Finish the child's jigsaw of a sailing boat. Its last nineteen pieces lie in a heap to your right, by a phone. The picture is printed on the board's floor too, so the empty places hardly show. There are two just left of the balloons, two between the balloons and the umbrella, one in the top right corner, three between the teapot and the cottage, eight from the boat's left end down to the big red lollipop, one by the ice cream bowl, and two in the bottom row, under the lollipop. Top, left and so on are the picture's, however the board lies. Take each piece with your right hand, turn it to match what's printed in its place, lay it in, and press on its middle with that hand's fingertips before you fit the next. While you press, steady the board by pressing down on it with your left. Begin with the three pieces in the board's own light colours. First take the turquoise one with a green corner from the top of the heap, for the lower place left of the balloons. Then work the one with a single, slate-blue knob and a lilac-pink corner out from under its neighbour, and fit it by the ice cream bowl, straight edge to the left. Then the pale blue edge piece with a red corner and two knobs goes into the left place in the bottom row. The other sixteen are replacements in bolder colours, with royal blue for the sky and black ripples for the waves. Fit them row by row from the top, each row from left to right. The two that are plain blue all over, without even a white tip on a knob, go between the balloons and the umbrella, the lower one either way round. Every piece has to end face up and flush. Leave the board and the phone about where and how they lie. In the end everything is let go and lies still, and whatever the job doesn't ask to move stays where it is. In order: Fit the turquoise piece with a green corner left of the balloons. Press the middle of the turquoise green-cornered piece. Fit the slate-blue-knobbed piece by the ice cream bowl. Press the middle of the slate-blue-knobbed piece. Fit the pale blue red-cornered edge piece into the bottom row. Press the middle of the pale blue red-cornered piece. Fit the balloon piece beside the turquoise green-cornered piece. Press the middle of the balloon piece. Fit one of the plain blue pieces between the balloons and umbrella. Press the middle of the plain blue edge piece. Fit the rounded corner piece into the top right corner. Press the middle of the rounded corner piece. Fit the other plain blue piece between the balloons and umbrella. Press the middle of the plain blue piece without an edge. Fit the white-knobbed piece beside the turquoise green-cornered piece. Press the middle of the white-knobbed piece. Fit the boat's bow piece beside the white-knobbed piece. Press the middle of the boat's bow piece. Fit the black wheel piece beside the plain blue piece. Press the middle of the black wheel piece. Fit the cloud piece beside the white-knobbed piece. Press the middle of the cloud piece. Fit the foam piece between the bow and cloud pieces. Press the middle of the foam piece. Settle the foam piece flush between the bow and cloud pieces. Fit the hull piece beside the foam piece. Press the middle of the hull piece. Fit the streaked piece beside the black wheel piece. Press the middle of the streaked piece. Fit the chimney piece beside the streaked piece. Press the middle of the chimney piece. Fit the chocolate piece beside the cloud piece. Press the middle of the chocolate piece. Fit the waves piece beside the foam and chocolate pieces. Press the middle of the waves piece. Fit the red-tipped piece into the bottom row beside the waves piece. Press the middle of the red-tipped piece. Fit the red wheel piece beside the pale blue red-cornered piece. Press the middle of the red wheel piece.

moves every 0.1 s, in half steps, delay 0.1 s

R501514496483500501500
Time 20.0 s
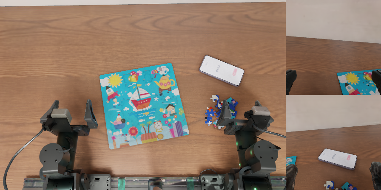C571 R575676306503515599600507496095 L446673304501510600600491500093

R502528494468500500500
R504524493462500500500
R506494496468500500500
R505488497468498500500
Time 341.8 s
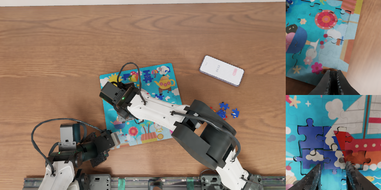C571 R489720310500598520597495524031 L472719277560575528544499410000

L489522477489498509500
L489522477489498509500
L489522477489498509500
R500502500 L489522477489498509500
L489522477489498509500
L489522477489498509500
R500502500500500500492 L489522477489498509500
R500502500500500500492 L489522477489498509500
L489522477489498509500
L489522477489498509500
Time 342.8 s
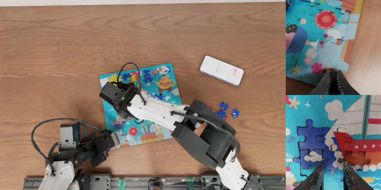C571 R489721310500598520597495524024 L472719277560575528544499410000

L489522477489498509500
L489522477489498509500
R496494499501500503500 L489522477489498509500
R493484502503500505500 L489522477489498509500
R491472503504500508500 L488522479489498509500
R488458504505500510500 L489522477489498509500
R488460504505500510500 L489522477489498509500
R488460504505500510500 L488522479489498509500
R488460504505500510500 L488522479489498509500
R488460504505500510500 L489522477489498509500
R488460504505500510500 L489522477489498509500
R490464505505500510500 L489522477489498509500
R492474504504500508500 L489522477488498511500
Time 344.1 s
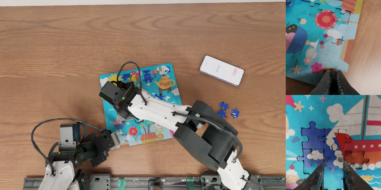C571 R488718311498598522597497523024 L472719277560575528544499410000

R496488499 L488522479489498509500
L488522479489498509500
R503504497 L488522479488498511500
R501502498 L489522477488498511500
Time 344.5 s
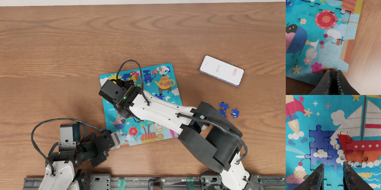C571 R488716311495597523597499523024 L472719277560575528544499410000

L488522479488498511500
L488522479491498509500
L488522479488498511500
R497510514497500495477 L488522479488498511500
R496518524494502492477 L488522479491498509500
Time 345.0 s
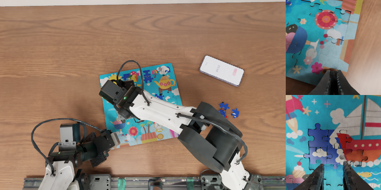C571 R488716311496597523597499523015 L472719277560575528544499410000

R493520527496502494494 L488522479488498511500
R492524523496502494500 L488522479488498511500
R501524515496502494500 L488522479488498511500
R501520515 L488522479488498511500
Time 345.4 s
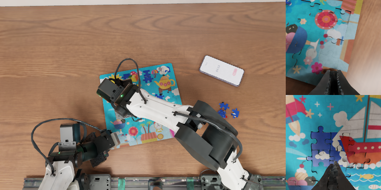C571 R486716311497598521597498523000 L472719277560575528544499410000

R503520516 L488522479490498511500
R504522514 L488522479490498511500
R504524514497502495500 L488522479489498509500
R506528515496502494500 L488522479488498511500
R506532513496502492500 L488522479488498511500
R509534511496502492500 L488522479488498511500
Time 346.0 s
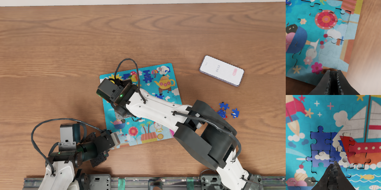C571 R487717311498598521597497523000 L472719277560575528544499410000

R509534511496502492500 L488522479488498511500
R509534511496502492500 L488522479488498511500
R511538510494502492500 L488522479488498511500
R511538510494502492500 L488522479488498511500
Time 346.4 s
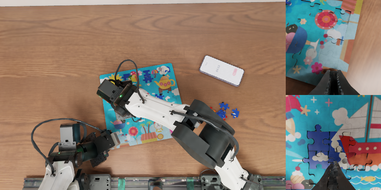C571 R487719311499598520597496523000 L472719277560575528544499410000

R509536511494502492500 L488522479488498511500
R509534511496502492500 L488522479488498511500
R508530513496502492500 L488522479488498511500
R509528511496502492500 L488522479488498511500
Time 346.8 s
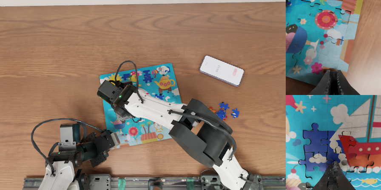C571 R487720311501598519597495523000 L472719277560575528544499410000

R509528511496502494500 L488522479488498511500
R508528513496502494500 L488522479488498511500
R508528513496502494500 L488522479488498511500
R509528511496502494500 L488522479488498511500
R509528511497502495500 L488522479488498511500
R510528508498500493500 L488522479488498511500
R510528508498500493500 L488522479488498511500
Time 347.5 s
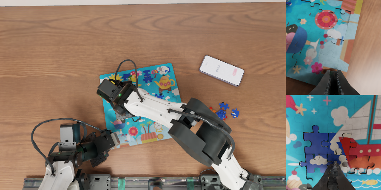C571 R487720311501598518597495523000 L472719277560575528544499410000

R510528508498500493500 L488522479488498511500
R511528506498500493500 L488522479488498511500
R513528506498500493500 L488522479488498511500
R513528506498500493500 L488522479488498511500
R513526506498500493500 L488522479488498511500
R505510504501500498500 L488522479488498511500
R497492501501500503500 L488522479488498511500
R494476504504500506500 L488522479488498511500
R491460508506500508500 L488522479488498511500
R489452509507500511500 L488522479488498511500
R486442510508500513500 L488522479488498511500
R508434509509492511536 L488522479488498511500
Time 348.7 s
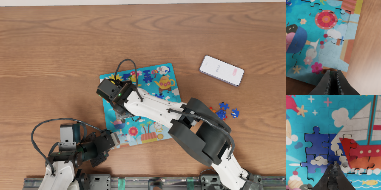C571 R487720311500598518597496523000 L472719277560575528544499410000

R531432508508486509536 L488522479488498511500
R562440504505482504522 L488522479488498511500
R580454501504480501500 L488522479488498511500
R583464498502480501500 L488522479488498511500
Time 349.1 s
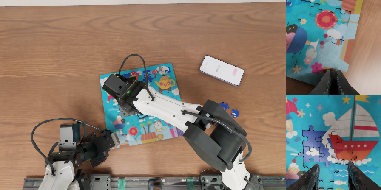C571 R493713312497598520596498527036 L472719277560575528544499410000

R582468495502478501500 L488522479488498511500
R582472494502478501500 L488522479488498511500
R580474493502478501500 L488522479488498511500
R582478494502476501500 L488522479488498511500
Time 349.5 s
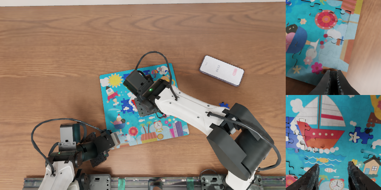C571 R507710312496598519594497533036 L472719277560575528544499410000

R582482494504476501500 L488522479488498511500
R583484492504476501500 L488522479488498511500
R582488489502476501500 L488522479488498511500
R581490491502476501500 L488522479488498511500
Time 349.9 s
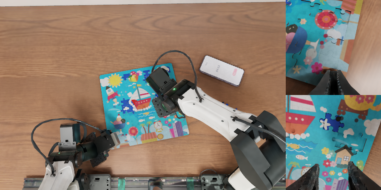C571 R521708312495598519592497540036 L472719277560575528544499410000

R579492490502474501500 L488522479488498511500
R579496490502474501500 L488522479488498511500
R579500490504474501500 L488522479488498511500
R577502490502474501500 L488522479488498511500
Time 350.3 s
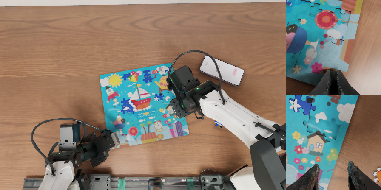C571 R536708312495598518588496546036 L472719277560575528544499410000

R578506488503472499500 L488522479488498511500
R578508488503472499500 L488522479488498511500
R574510487504472499500 L488522479488498511500
R565514488504472501500 L488522479488498511500
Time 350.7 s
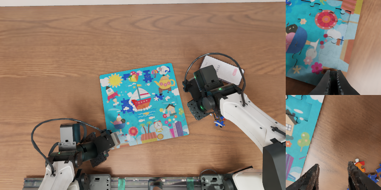C571 R550710311495598517585495553036 L472719277560575528544499410000

R552518488504472501500 L488522479488498511500
R542518489502474501500 L488522479488498511500
R534514488502476501500 L488522479488498511500
R520510490502482501500 L488522479488498511500
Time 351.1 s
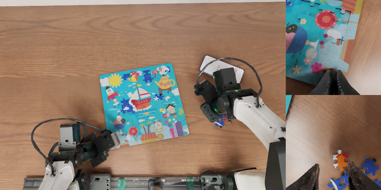C571 R560713311494598517580495560036 L472719277560575528544499410000

R513512487502482501500 L488522479488498511500
R510514489501482503500 L488522479488498511500
R510516489499484502500 L488522479488498511500
R508518488499484502500 L488522479488498511500
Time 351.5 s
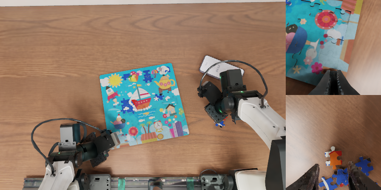C571 R563714311493598518576493565036 L472719277560575528544499410000

R503516486497486501500 L488522479488498511500
R501520484496490501500 L488522479488498511500
R499522485497494503500 L488522479488498511500
R499522485497496503500 L488522479488498511500
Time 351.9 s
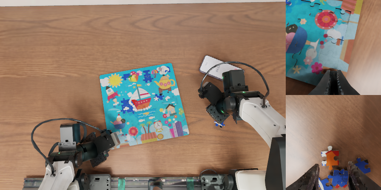C571 R564716311493598519573492568036 L472719277560575528544499410000

R497520482495496503500 L488522479488498511500
R497516484 L488522479488498511500
R497512484 L488522479488498511500
R496510486 L488522479488498511500
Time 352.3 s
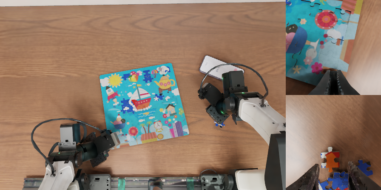C571 R564717311492598518572493569036 L472719277560575528544499410000

R496510486 L488522479488498511500
R496510486 L488522479488498511500
R497508489 L488522479488498511500
R498504493 L488522479488498511500
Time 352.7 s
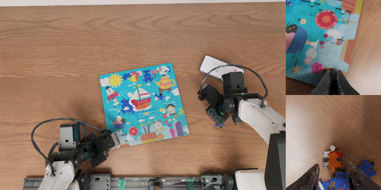C571 R564718310492598517572494569036 L472719277560575528544499410000

L488522479488498511500
L488522479488498511500
L488522479488498511500
L488522479488498511500
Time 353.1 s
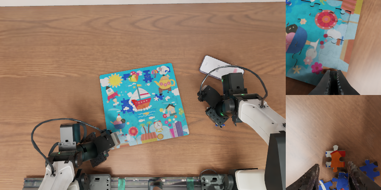C571 R564719309491598517571495570036 L472719277560575528544499410000

L488522479488498511500
L488522479488498511500
R502506501 L488522479488498511500
R504510501500502500500 L488522479488498511500
R504514501 L488522479488498511500
R503516499 L488522479488498511500
R503516499 L488522479488498511500
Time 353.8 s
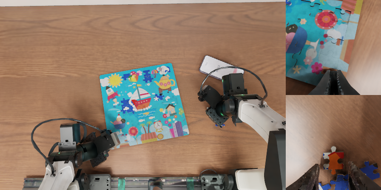C571 R564720310491598517572494569036 L472719277560575528544499410000

R501512496 L488522479488498511500
R501506496 L488522479488498511500
L488522479488498511500
L488522479488498511500
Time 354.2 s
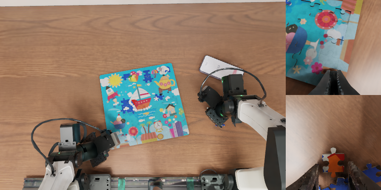C571 R565721310491598517572495569036 L472719277560575528544499410000

L488522479488498511500
L488522479488498511500
L488522479488498511500
L488522479488498511500
L488522479488498511500
L488522479488498511500
L488522479488498511500
L488522479488498511500
L488522479488498511500
R500502500500502500486 L488522479488498511500
R500502500500502500486 L488522479488498511500
R500502500501502498493 L488522479488498511500
L488522479489498509500
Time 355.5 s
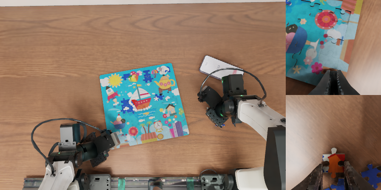C571 R564722310490598517572495569026 L472719277560575528544499410000

L488522479488498511500
L488522479488498511500
R501492504504502499507 L488522479488498511500
R501482509508502501500 L488522479488498511500
R501470515513500500500 L488522479488498511500
R499458523519500500500 L488522479488498511500
R499458523517500499500 L488522479488498511500
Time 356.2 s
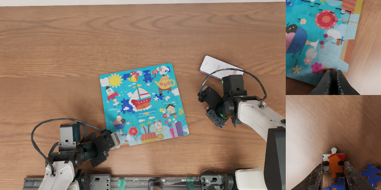C571 R564721310491598519572494569026 L472719277560575528544499410000

R498468518513500500500 L488522479488498511500
R500478513508500501500 L488522479488498511500
R498480512508500501500 L488522479488498511500
R498480512508500501500 L488522479488498511500
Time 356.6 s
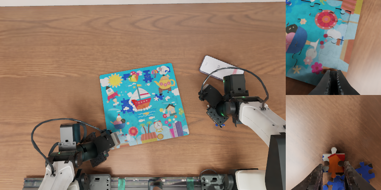C571 R565719311491597522572491569026 L472719277560575528544499410000

R498480512508500501500 L488522479488498511500
R499482510506500500500 L488522479488498511500
R499488508 L488522479488498511500
R500492506 L488522479488498511500
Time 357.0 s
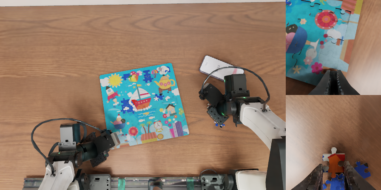C571 R564717312491596525572490568026 L472719277560575528544499410000

R501494504 L488522479488498511500
R499494504 L488522479488498511500
R498496506 L488522479488498511500
R500496506 L488522479488498511500
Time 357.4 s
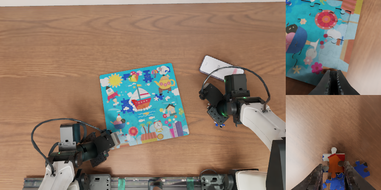C571 R564717312491596525572489568026 L472719277560575528544499410000

R501496504 L488522479488498511500
R501496504 L488522479488498511500
R500496506 L488522479488498511500
R500496506 L488522479488498511500
R499498504 L488522479488498511500
L488522479488498511500
L488522479488498511500
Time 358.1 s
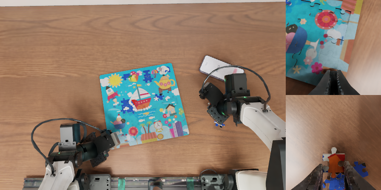C571 R565716312491596525572489568026 L472719277560575528544499410000

L488522479488498511500
R480490502500486500500 L488522479488498511500
R460480501498472499500 L488522479488498511500
R434474503498462499500 L488522479488498511500
R416476506500460500500 L488522479488498511500
R415482503499464502500 L488522479488498511500
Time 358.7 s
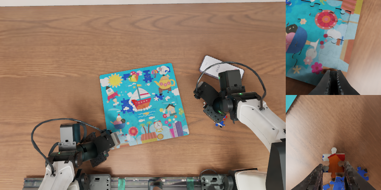C571 R558713313489597523564489576026 L472719277560575528544499410000

R414490499497466501500 L488522479488498511500
R413500494494466500500 L488522479488498511500
R416506493492468499500 L488522479488498511500
R416508493492468497500 L488522479488498511500
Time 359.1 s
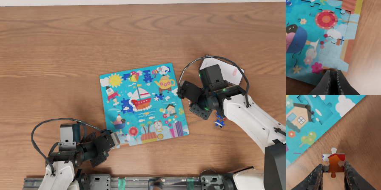C571 R544709314484596522549488587026 L472719277560575528544499410000

R414508493492468497500 L488522479488498511500
R418510494492468497500 L488522479488498511500
R418514494492468497500 L488522479488498511500
R416516493494466498500 L488522479488498511500
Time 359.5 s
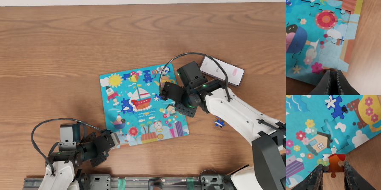C571 R530708315482597517534490593026 L472719277560575528544499410000

R417518491494466498500 L488522479488498511500
R417520489492466497500 L488522479488498511500
R415524491492466497500 L488522479488498511500
R415524489492466497500 L488522479488498511500
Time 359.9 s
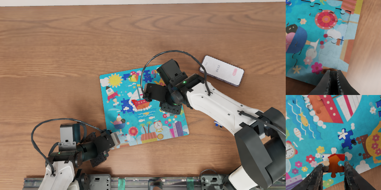C571 R516708316481597514519490598026 L472719277560575528544499410000

R422528487492464497500 L488522479488498511500
R434530489492466497500 L488522479488498511500
R445532488492470497500 L488522479488498511500
R454532485492474497500 L488522479488498511500
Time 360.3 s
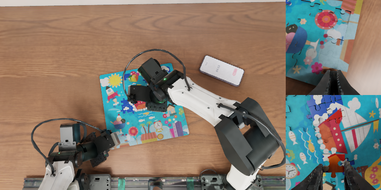C571 R504710316480597510504490599026 L472719277560575528544499410000

R467528485492478497500 L488522479488498511500
R473528485492476497500 L488522479488498511500
R477530486492472497500 L488522479488498511500
R478532484493470496500 L488522479488498511500
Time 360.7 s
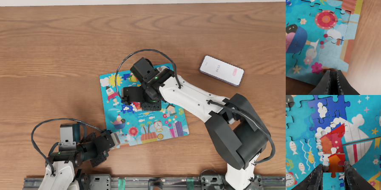C571 R499711317480598508495491599026 L472719277560575528544499410000

R478532482493470496500 L488522479488498511500
R482532484492476497500 L488522479488498511500
R489534484492484497500 L488522479488498511500
R495534484492488499500 L488522479488498511500
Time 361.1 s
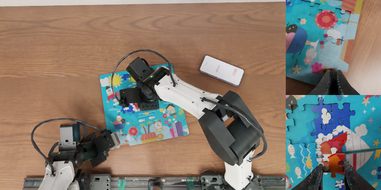C571 R497713317480598506485491599026 L472719277560575528544499410000

R495534484492490499500 L488522479488498511500
R495530484492492499500 L488522479488498511500
R497530484492492497500 L488522479488498511500
R496528486494494498500 L488522479488498511500
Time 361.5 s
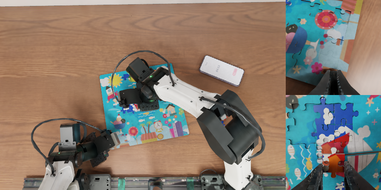C571 R497714317480598505484492598026 L472719277560575528544499410000

R494526485494494500500 L488522479488498511500
R496526486494494500500 L488522479488498511500
R499524485494494498500 L488522479488498511500
R500516487496494499500 L488522479488498511500
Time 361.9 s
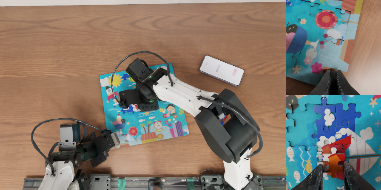C571 R496716316480598503483493598026 L472719277560575528544499410000

R501510490 L488522479488498511500
R503506492 L488522479488498511500
R504506493 L488522479488498511500
R506508494 L488522479488498511500
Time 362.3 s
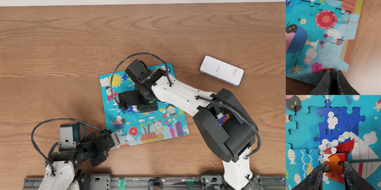C571 R495717315480598502480493598026 L472719277560575528544499410000

R506506496 L488522479488498511500
R503504497 L488522479488498511500
L488522479488498511500
L488522479488498511500
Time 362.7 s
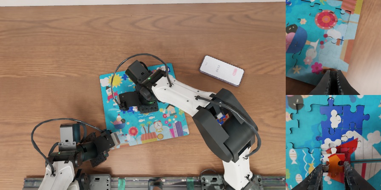C571 R496717315480598502480494598026 L472719277560575528544499410000

L488522479488498511500
L488522479488498511500
R498504499 L488522479488498511500
R498506499 L488522479488498511500
R499510497 L488522479488498511500
R499510497 L488522479488498511500
R501508498 L488522479488498511500
R501506498 L488522479488498511500
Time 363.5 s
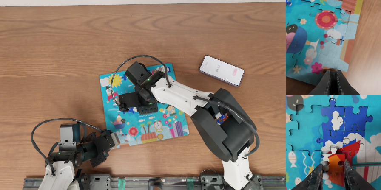C571 R496719314480598502480494598026 L472719277560575528544499410000

L488522479488498511500
L488522479488498511500
L488522479488498511500
L488522479488498511500
L488522479488498511500
L488522479488498511500
L488522479488498511500
L488522479488498511500
L488522479488498511500
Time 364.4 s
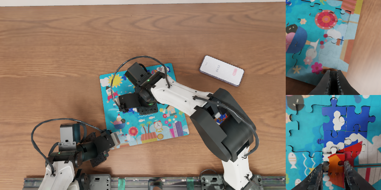C571 R496719314480598502480494598026 L472719277560575528544499410000

L488522479488498511500
L488522479488498511500
L488522479489498509500
L488522479488498511500
L488522479488498511500
L488522479488498511500
L488522479488498511500
L488522479488498511500
L488522479488498511500
L488522479488498511500
L488522479488498511500
L488522479489498509500
L488522479488498511500
L488522479488498511500
L488522479488498511500
L488522479488498511500
L488522479488498511500
L488522479488498511500
L488522479489498509500
L488522479488498511500
L488522479488498511500
L488522479488498511500
L488522479488498511500
R500500500500500500514 L488522479489498509500
R500500500500500500509 L488522479488498511500
